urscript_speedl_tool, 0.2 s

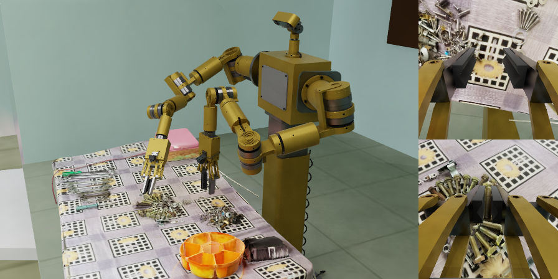R -242 800 1595, -18 68 -71, -97 2 26, 8. L -6 789 1597, -3 100 -1, -57 -1 82, 39. Camera 867, 0 34 94, 100 0 0

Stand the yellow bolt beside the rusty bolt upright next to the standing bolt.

speedl(in_tool([-0.050, -0.049, -0.058, -0.13, -0.28, 0.67]), a=5) # right
rq_move(255) # right
speedl(in_tool([0.000, 0.000, 0.000, 0.00, 0.00, 0.00]), a=5) # left
rq_move(147) # left
